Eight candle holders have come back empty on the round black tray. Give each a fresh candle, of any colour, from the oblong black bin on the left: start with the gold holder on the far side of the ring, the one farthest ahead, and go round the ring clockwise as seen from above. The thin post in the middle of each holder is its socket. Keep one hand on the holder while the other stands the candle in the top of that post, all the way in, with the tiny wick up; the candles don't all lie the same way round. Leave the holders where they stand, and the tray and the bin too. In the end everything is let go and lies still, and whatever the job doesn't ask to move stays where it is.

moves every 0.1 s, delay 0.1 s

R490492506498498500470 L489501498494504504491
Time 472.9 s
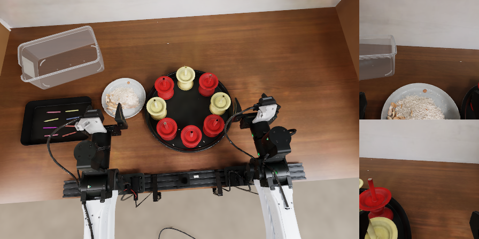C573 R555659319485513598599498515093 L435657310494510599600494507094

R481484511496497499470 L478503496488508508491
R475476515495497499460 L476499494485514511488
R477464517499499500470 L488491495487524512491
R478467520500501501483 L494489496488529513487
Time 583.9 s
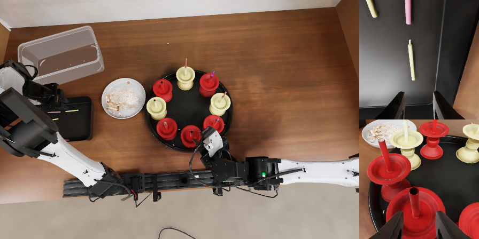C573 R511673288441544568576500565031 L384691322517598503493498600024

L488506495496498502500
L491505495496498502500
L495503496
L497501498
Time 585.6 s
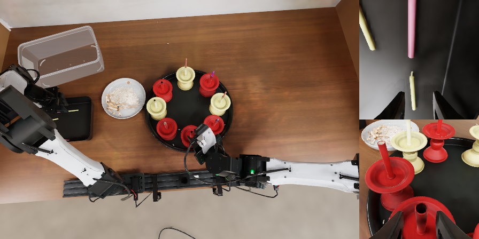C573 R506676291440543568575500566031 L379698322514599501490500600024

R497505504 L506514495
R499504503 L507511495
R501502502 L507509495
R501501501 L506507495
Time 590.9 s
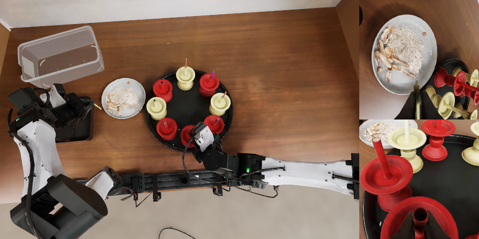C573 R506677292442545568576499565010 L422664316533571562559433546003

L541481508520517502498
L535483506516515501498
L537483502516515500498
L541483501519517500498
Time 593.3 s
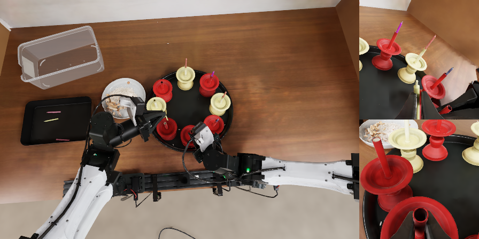C573 R506677292442545568576499565010 L486656303586517549551455427003

L521493481517510502498
L524493481518510501498
L523495482516509501498
L520500490511506502498
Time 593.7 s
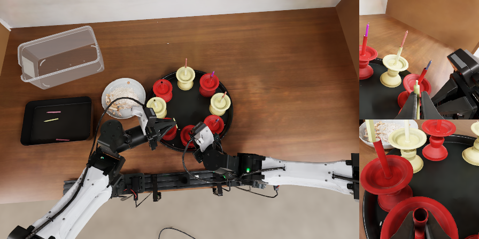C573 R506677292442545568576499565010 L494655295592511539540467414003

L519499495509503501498
L518499496508502501498
L515499497507501501498
L512497499507501500498
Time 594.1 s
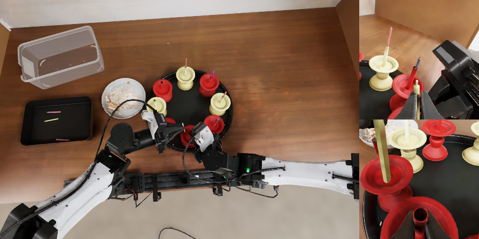C573 R506677292442545568576499565010 L500657293593511534536473411003

L511495499507501500498
L510495498506501500498
L510493498507501499498
L510492499507501498498
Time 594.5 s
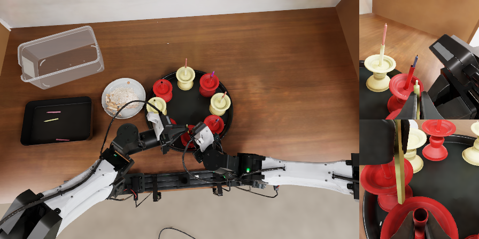C573 R506677292442545568576499565010 L503659292594512533535476409003

L509494499506501499498
L507494498505501499498
L505491499505501499498
L503490499505501498498
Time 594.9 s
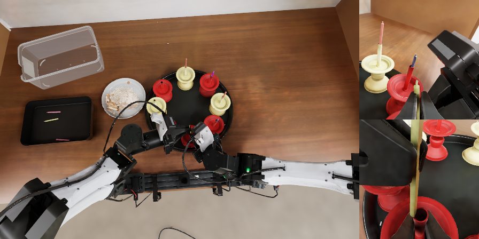C573 R506677292442545568576499565010 L505661292594512532534477409003

L503489499505501498498
L503490499505501498498
L503490499504501498498
L503491499504501498498
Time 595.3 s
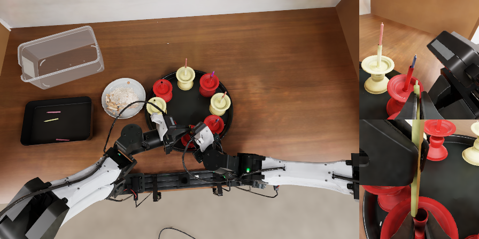C573 R506677292442545568576499565010 L505660292594512532534477409003

L502492500503500499498
L502493500
L501494501
L501496502
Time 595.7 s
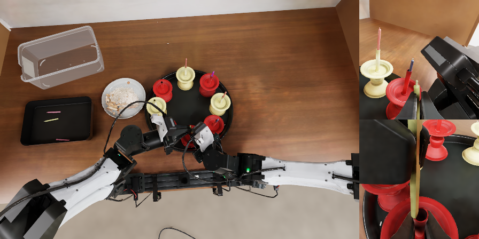C573 R506677292442545568576499565010 L506659292594510532533480408003

L501497502
L501496502
L501497501
L501498501
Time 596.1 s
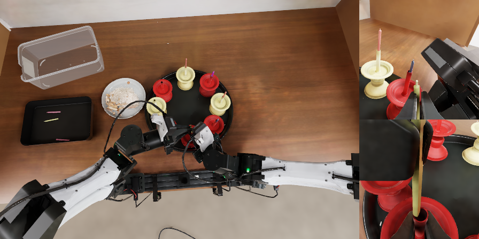C573 R506677292442545568576499565010 L506658292594510532534480408003

hold
hold
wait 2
L500504500
L500507501498500501498
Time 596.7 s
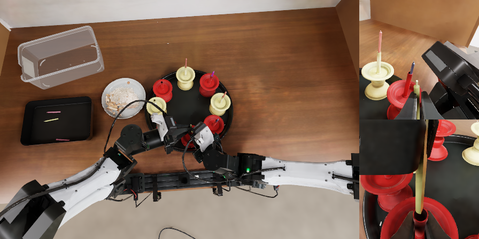C573 R506677292442545568576499565010 L506658292594509533534480408003

L500506501
L500507500498500502498
L500507501498500502498
L500507501
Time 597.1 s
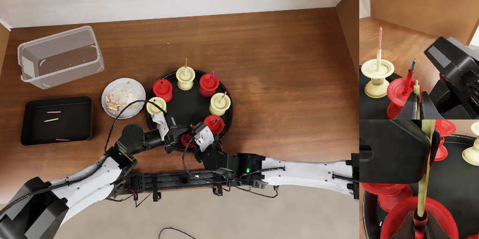C573 R506677292442545568576499565010 L506659293594511532534479408003

L500507501498500502498
L499506501
L499505500498500501498
L499506500
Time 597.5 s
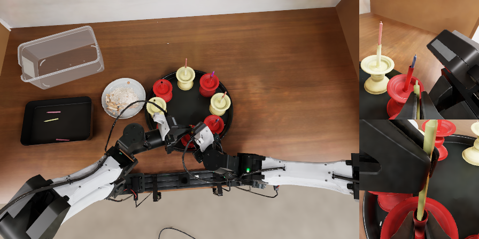C573 R506677292442545568576499565010 L506661293594513532534478409003

L499507500498500502498
L499506500
L498505500
L498506500
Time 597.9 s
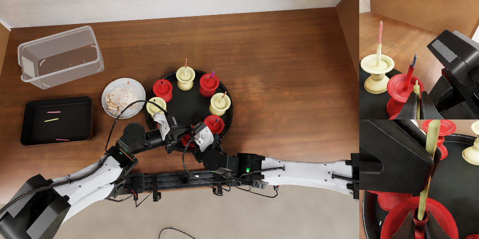C573 R506677292442545568576499565010 L506661293594514532534478409003

L498506499
L498506499
L499506499
L500500500500500500498
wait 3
L499501500503500501498
L499501500506501503498
L499501500508501504498
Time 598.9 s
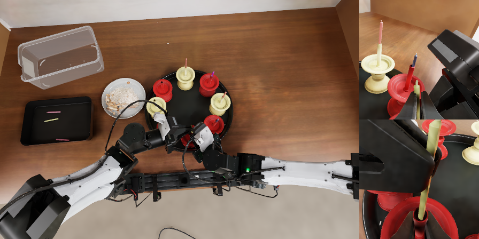C573 R506677292442545568576499565010 L506662293594515532535479409003

L499498500510501503498
L499496501508501501498
L499497501506500501498
L501499500507501502498
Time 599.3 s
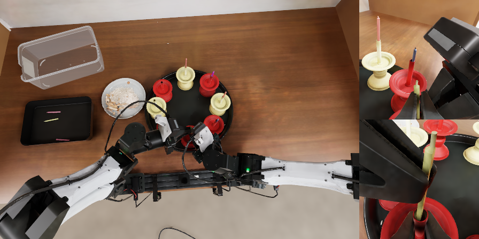C573 R505677292441545567575499566010 L506663292594517531534486407003

L502501498509502503498
R502500501 L503503497510503504498
L503503498509502503498
R502501501 L502504500506502502498
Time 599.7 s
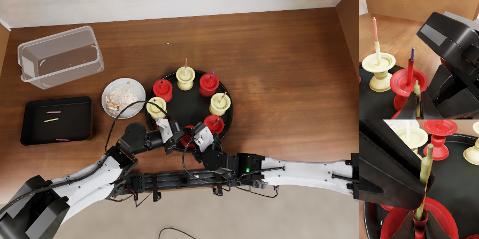C573 R505677292441545567575499566010 L506664292594518530532493405003

R501501501 L502505500503501502498
L502505500501500501498
L501504501500500501498
L501502501
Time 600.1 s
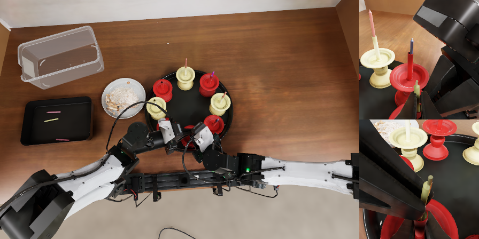C573 R505677292442545568575499566010 L507667292593521529531495405003

hold
L501497501
L501497501
L501497501
L501497501
L501497501
L501497500
L501497500
L501498500
L501498500
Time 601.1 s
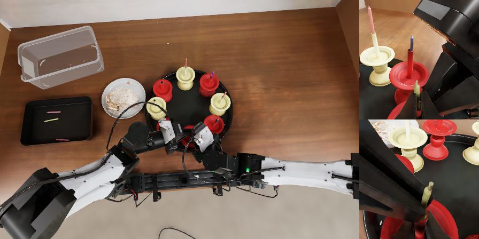C573 R505677292442545568575499566010 L507667292593522529531495405003

hold
hold
hold
L500499500500500499514
L500499500500500500511
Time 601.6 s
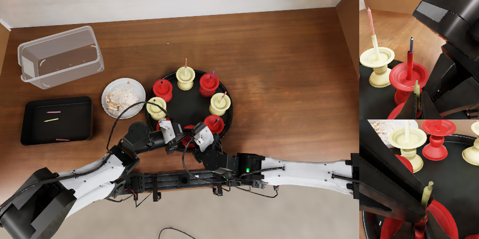C573 R506677292442545568576499566010 L507667292593521529531496405004

L499501500500500500507
hold
hold
hold
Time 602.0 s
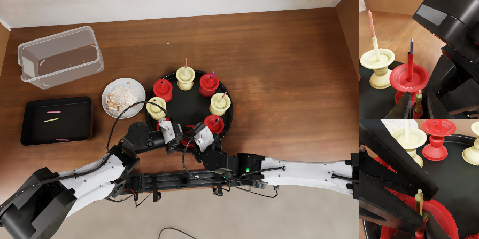C573 R505677292442545568576499566010 L507667292593521529531496405014

L489490499497497500500
L479479497495495499500
L478469499497494496500
R500501499500499500504 L475468505494490495500
L472474507488487495500
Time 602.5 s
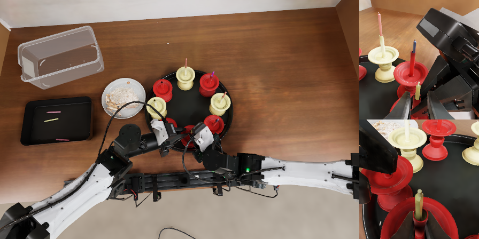C573 R505677292442545568576499566011 L501662290591523534536492407014

R502500498500499499520 L470481514485484494500
R504500496500499499518 L470485521485483493500
R508492490500497499509 L471495525482483494510
R511485485500496500500 L472500525482484494510
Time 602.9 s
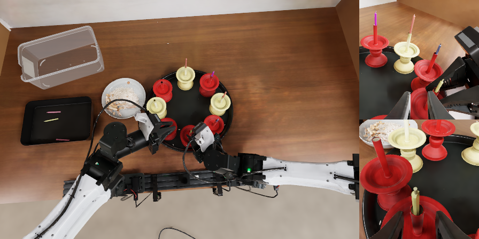C573 R507677292442546567575498566031 L490658295584526548553478418016

R506472488500490503500 L471501524482484494506
R499461494500486506500 L469504522480484494500
R493457496500479505500 L468503520481484494500
R490461493501472501500 L467501518482485494500
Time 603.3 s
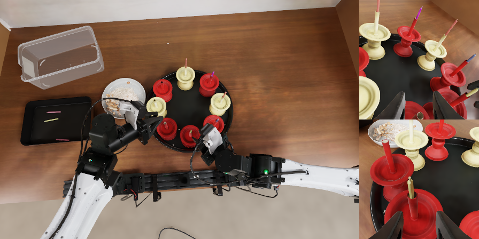C573 R511671290436545563570500571031 L478660304573533559568461438023

R487462489501467500500 L467501517482485494500
R484462485501462500500 L467500517483485494500
R483461482501460501500 L467500516484485494500
R482462480501458501500 L465500515484484494500
